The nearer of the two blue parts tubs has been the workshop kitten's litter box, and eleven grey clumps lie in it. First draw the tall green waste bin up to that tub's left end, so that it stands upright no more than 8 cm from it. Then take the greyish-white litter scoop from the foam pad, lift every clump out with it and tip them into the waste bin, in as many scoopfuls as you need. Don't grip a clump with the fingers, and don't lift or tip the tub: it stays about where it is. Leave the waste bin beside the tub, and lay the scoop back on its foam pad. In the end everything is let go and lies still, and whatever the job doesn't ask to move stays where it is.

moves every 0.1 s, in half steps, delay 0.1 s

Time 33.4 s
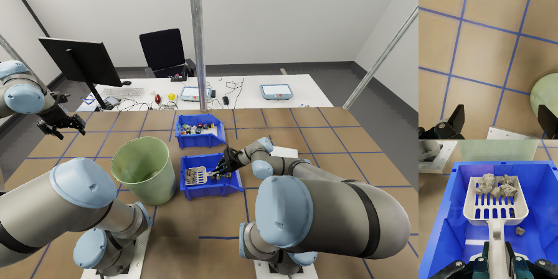C550 R500699360425566493490500600022 L345638375500600500597500525087

R504472505500500513490
R503478503501500507490
R503486503
R500492503
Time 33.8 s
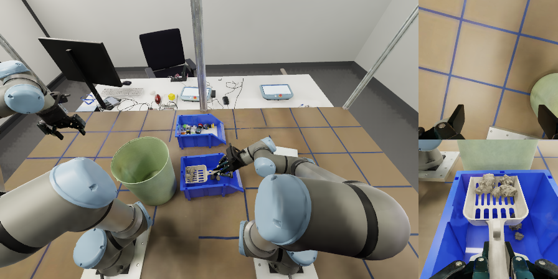C550 R501696360421561492490500600022 L345638375500600500597500525087

R500494503
R500496503
R501496502
hold
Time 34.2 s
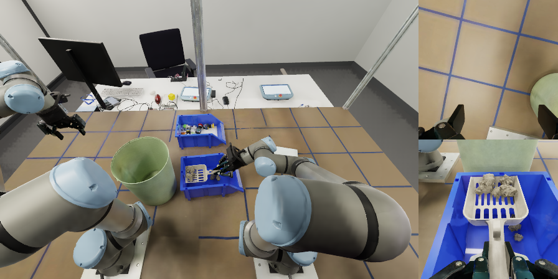C550 R501695361421561492490500600022 L345638375500600500597500525087

hold
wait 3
R500494503
R500474510498500504490
R498442520498500507490
